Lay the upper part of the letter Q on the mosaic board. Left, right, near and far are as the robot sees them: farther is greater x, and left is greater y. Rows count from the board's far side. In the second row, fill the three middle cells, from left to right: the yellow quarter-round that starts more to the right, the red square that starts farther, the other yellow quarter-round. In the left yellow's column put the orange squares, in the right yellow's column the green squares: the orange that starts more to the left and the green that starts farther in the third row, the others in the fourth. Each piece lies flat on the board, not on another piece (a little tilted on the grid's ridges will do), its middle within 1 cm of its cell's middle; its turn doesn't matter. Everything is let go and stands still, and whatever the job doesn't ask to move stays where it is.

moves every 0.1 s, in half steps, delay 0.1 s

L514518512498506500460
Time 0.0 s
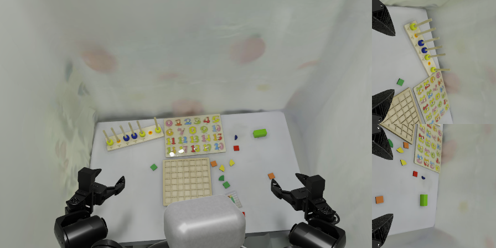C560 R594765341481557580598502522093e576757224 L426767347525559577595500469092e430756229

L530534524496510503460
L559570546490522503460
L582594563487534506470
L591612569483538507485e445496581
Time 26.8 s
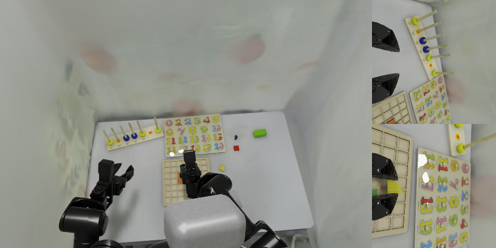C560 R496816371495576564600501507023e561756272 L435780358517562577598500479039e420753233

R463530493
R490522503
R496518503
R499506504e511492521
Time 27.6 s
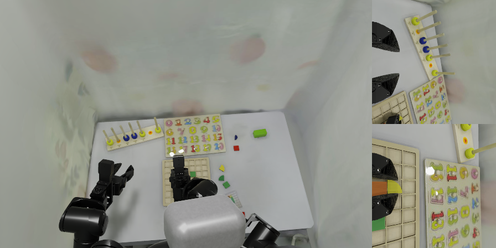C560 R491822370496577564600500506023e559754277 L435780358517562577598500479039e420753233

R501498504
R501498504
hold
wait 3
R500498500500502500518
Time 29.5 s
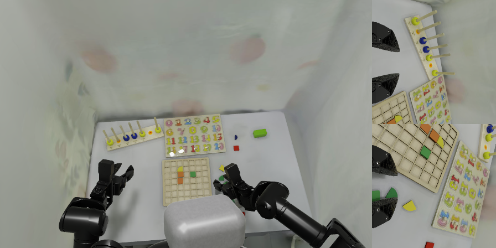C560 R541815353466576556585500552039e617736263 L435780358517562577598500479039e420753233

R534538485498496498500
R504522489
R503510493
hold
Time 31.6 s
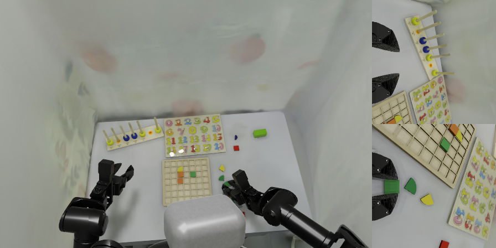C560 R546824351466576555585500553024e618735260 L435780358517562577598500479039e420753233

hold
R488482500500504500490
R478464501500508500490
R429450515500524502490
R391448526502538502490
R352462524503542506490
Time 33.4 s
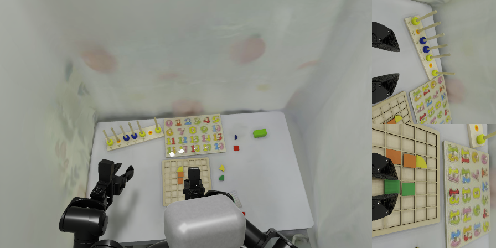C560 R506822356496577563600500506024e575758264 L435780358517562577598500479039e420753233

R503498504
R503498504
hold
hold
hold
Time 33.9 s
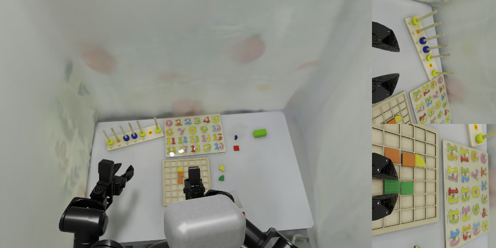C560 R507822357497577564600500505024e575758264 L435780358517562577598500479039e420753233

hold
R500498500500500500518
R500498500500500500518
R509480507500500500514
R518462513500500500506
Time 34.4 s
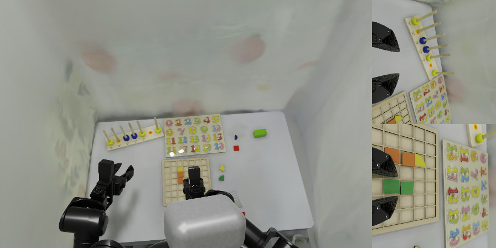C560 R507821356496577563600500506039e577757265 L435780358517562577598500479039e420753233

R558448550
R592448575e562472537
R619458596e569466540
R619470596
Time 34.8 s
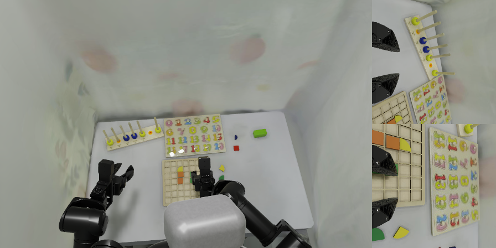C560 R522812368496577563600500506040e585753271 L435780358517562577598500479039e420753233

R623488593
R625496595
R623506591502502500500
R620512589e521470533
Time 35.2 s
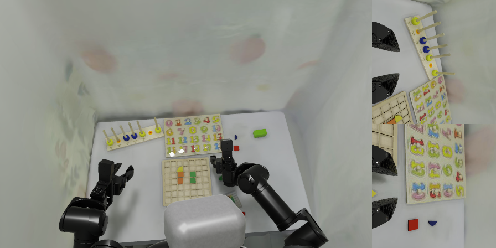C560 R545812386495577564600501507040e594746278 L435780358517562577598500479039e420753233

R604526574e506480529
R584534560
R546534536
R522530515
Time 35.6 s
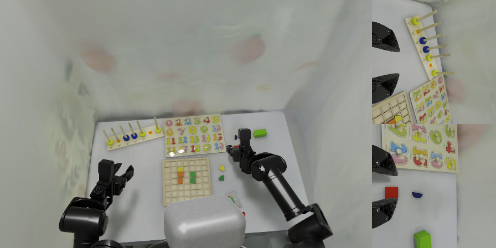C560 R563818399497576564600500505040e596742283 L435780358517562577598500479039e420753233

R500518502
R500508500
hold
hold
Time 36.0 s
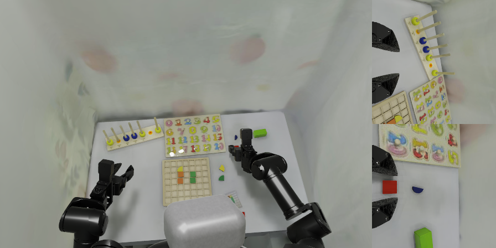C560 R563820399496577564600500505040e595742284 L435780358517562577598500479039e420753233

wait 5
R502508498
R502514498
R503516495
R501516496
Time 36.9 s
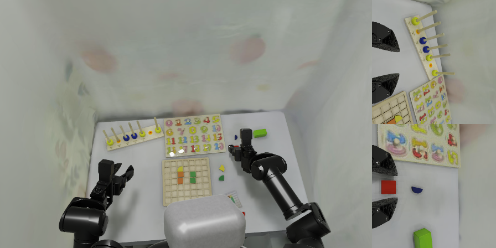C560 R563821399496576565600500506040e595742284 L435780358517562577598500479039e420753233

R501514496
R499514496
R499514496
R501512496
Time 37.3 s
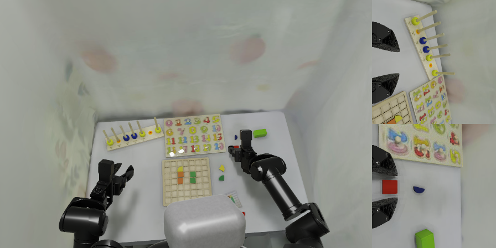C560 R563823399496576565600500505040e594742284 L435780358517562577598500479039e420753233

R501506496500500500473
R499502496500500500473
R499502496498500500479
R501502496498500500491
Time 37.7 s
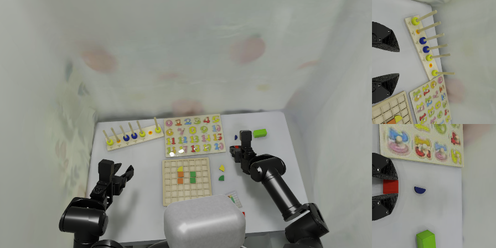C560 R563824399496576565600500506023e594743284 L435780358517562577598500479039e420753233

R502502498500500500491
R502502498500500500491
hold
hold
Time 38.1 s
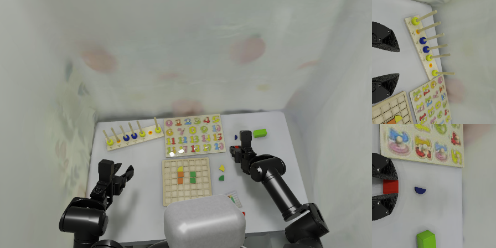C560 R563824399496576565600501506024e594743284 L435780358517562577598500479039e420753233

hold
R489482494
R478464489
R432448478
R396446465
R361460452
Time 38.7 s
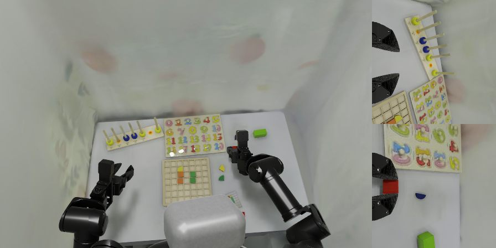C560 R552816393498577564600499505024e592745281 L435780358517562577598500479039e420753233

R359474448e432540478
R361486446e422540477
R360492444
R365502445
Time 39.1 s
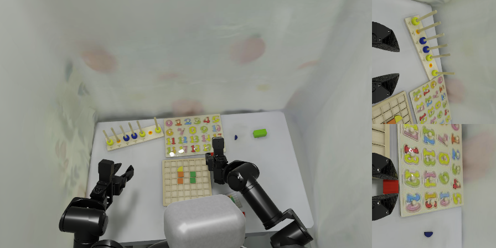C560 R526813383497576564600500505024e579752277 L435780358517562577598500479039e420753233

R360510444
R382520451
R401526460
R442528476e473498508
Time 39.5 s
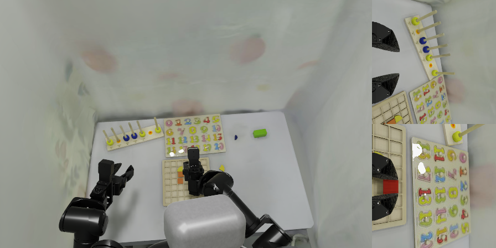C560 R502816374496576565600500505024e566755275 L435780358517562577598500479039e420753233

R465526485e494494515
R494520499
R498514502
R499506504
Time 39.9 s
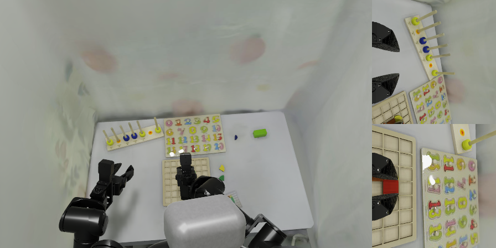C560 R498821371496577564600501506024e564754276 L435780358517562577598500479039e420753233

R499500504e504494512
R499496506e506494513
R501496506
R501496504
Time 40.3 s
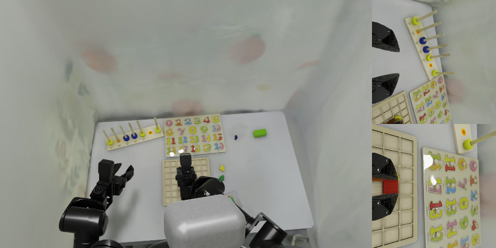C560 R498821371496577564600501506024e565754277 L435780358517562577598500479039e420753233

R499496504
R501496504
R501496504
hold
hold
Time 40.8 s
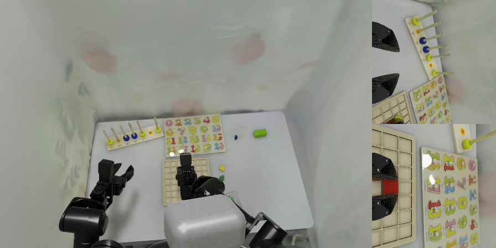C560 R498821372496576564600501506024e565754277 L435780358517562577598500479039e420753233

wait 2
R502500500
R506500499
R504500499
Re505496507
Re503496508
hold
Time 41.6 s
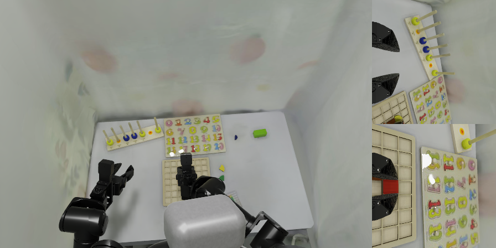C560 R498821372496576564600501506024e566754278 L435780358517562577598500479039e420753233

hold
hold
hold
hold
R500500500498502500518
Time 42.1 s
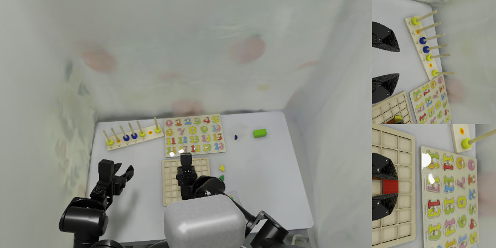C560 R498821372496576565600500506024e566753278 L435780358517562577598500479039e420753233

R500500500500502500518
R512478500500506500514
R526458500500510500506e524494509
R579454500500534500500e533502489
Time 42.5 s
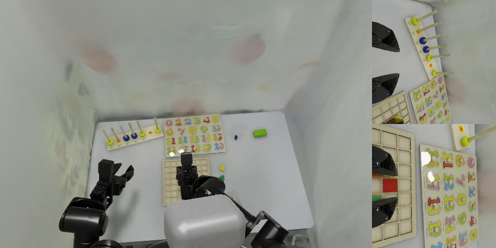C560 R501817371499577564600501501039e568754277 L435780358517562577598500479039e420753233

R626456502502552498500
R644484493500560502500
R648504490498562502500
R628528489498552500500
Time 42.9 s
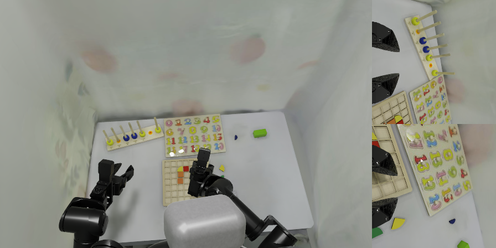C560 R529812371525576559592500461040e572755272 L435780358517562577598500479039e420753233

R604538493498544500500
R563544491498526498500
R527538494498512500500
R505522495
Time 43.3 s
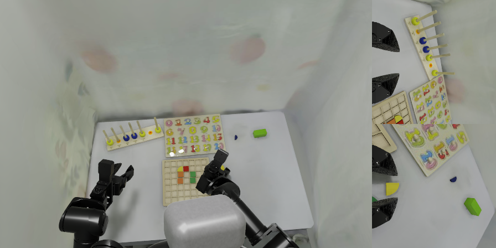C560 R543819371536576553583500444040e572757269 L435780358517562577598500479039e420753233

R504508497
hold
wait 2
R500508500
R502514498
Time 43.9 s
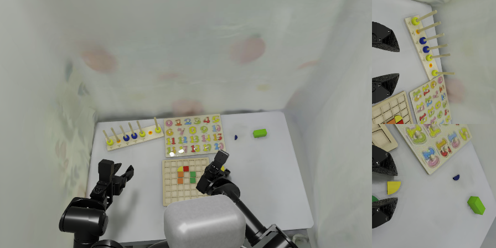C560 R543820371536577553582500443040e572757269 L435780358517562577598500479039e420753233

R504514497500498500500
R501514496
R504510497
R501512496e514496510
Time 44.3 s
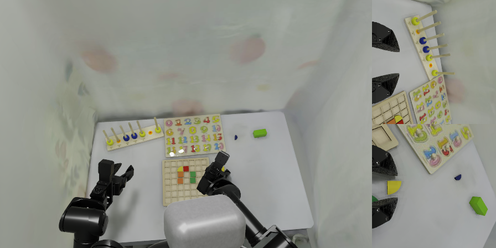C560 R544823370536577553582501443040e572757269 L435780358517562577598500479039e420753233

R500512498e514494512
R500508500
R498500500500498498473
R500500500500498498473
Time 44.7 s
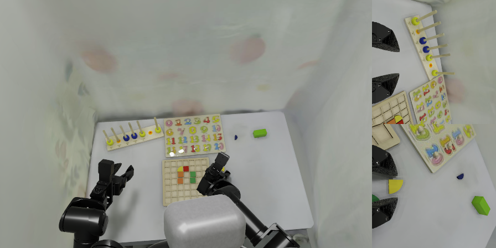C560 R544824370536577553582501443035e573756270 L435780358517562577598500479039e420753233

R500500500500498500479
R500502498500498500491
R500502498498500500491
R498502498498500500491
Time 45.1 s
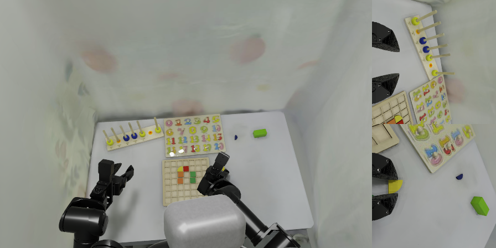C560 R544824370536576554583501444023e574756270 L435780358517562577598500479039e420753233

hold
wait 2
R490484498500494500490
R480464499500490500490
R436452501502470500490
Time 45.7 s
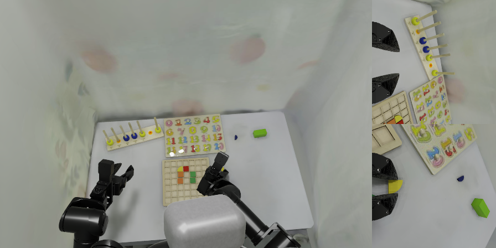C560 R542821370534577554585500447023e575756271 L435780358517562577598500479039e420753233

R395454503502450500490
R377468504502442500490
R380480506502440500490
R395498503502448500490
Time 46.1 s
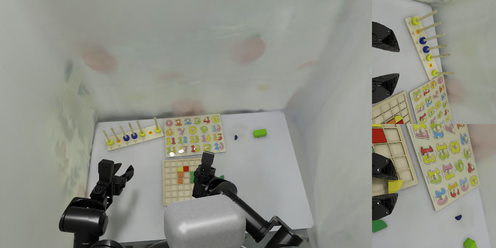C560 R518816369510578562599500484023e576754274 L435780358517562577598500479039e420753233

R414506505504458499490
R450516503502474500490
R472518502502486500490
R492516503
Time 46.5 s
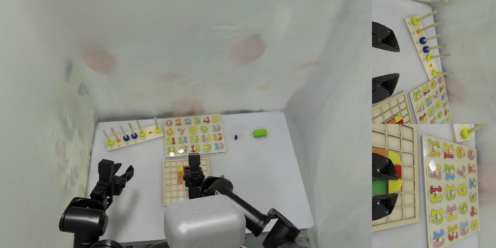C560 R507819369497577564600500505023e576752278 L435780358517562577598500479039e420753233

R496516503
R499506504
hold
R498496502
